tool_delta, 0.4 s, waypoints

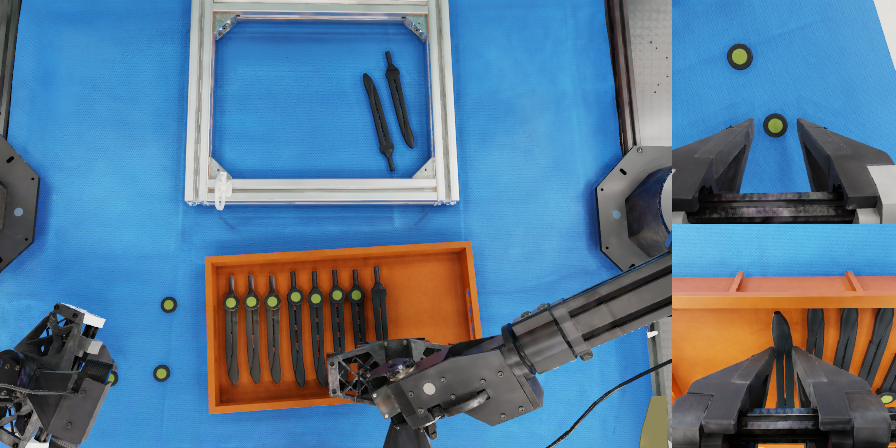R 95 749 -22, 0 99 11, -100 1 -7, 12. L -250 748 -48, 37 92 -15, -35 -1 -94, 31. Camera 787, 4 98 19, 100 -4 0

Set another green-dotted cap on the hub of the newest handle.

R500500500500500500488 L493498509501497501501
